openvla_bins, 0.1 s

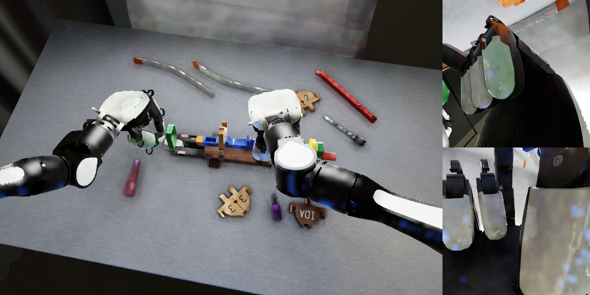R 85 -14 736, -42 31 85, -12 91 -39, 39, tips 39 105 69, 42 44 78, 24 77 -1, 40 74 -13, 55 71 -26. L -135 -32 797, 73 29 62, 5 -92 38, 0, tips 22 -82 78, 23 -60 82, 15 -74 13, 32 -73 3, 49 -72 -7. Camera 750, 0 -40 -92

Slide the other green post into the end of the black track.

127 129 131 126 130 129 95 128 128 128 128 128 128 128 128 128 128 128 128 128 128 128 128 128 128 128 128 128 0 128 128 128 128 128 128 128 128 128 128 128 128 128 128 128
